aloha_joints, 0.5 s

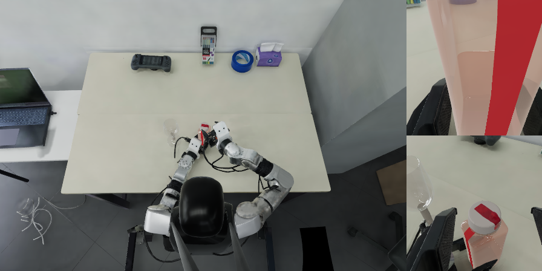R joints -63 -58 43 -24 92 30 -35, 363 -27 201, 79 51 -35, 54 -84 0, 60. L joints -28 -1 -13 27 -2 -3 -8, 392 -9 42, 86 -50 -14, -50 -87 1, 43. Camera -48 10 1067, 40 -1 -92, 1 -100 2
[-0.491, -0.021, -0.232, 0.463, -0.034, -0.047, -0.145, 0.52, -1.100, -1.004, 0.748, -0.419, 1.608, 0.532, -0.611, 0.73]

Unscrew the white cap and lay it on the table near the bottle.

[-0.505, -0.031, -0.241, 0.474, -0.021, -0.029, -0.143, 0.00, -1.091, -1.007, 0.731, -0.416, 1.612, 0.534, -0.613, 0.74]
